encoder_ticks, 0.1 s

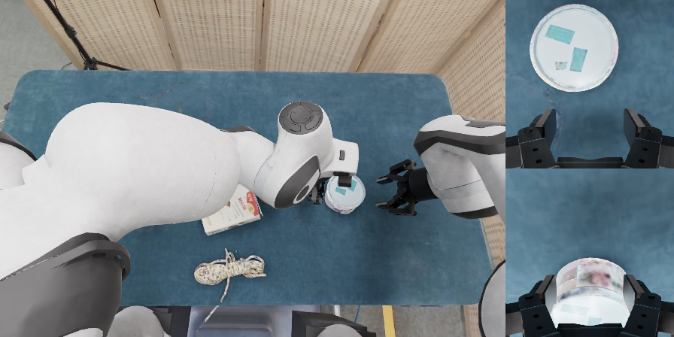R joints 4 7 -26 -147 42 137 -7, 396 -343 84, 4 42 -91, -100 9 0, 56. L joints -11 19 -34 -132 -9 159 17, 394 -174 116, -1 -30 -95, -100 9 -1, 56. Camera 147 -14 850, 35 2 -94, 9 -100 1
2089,2128,1758,376,2525,3609,1972,56,1926,2265,1663,552,1943,3854,2240,56

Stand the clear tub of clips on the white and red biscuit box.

2089,2128,1758,376,2525,3609,1972,56,1905,2321,1693,597,1972,3854,2230,56
